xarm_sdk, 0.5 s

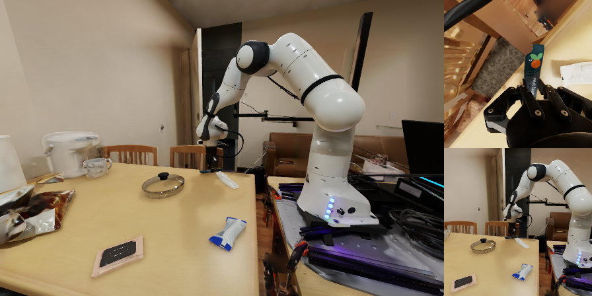R 483 -374 19, 1 -1 -100, -61 79 -1, 32. Camera 274 512 388, 15 -96 -23, -99 -16 1
arm.set_servo_cartesian([482.7, -373.8, 19.1, -179.5, 0.0, -142.5])
arm.set_gripper_position(310)

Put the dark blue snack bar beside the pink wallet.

arm.set_servo_cartesian([509.0, -284.6, 94.9, -182.4, 0.0, -141.7])
arm.set_gripper_position(115)
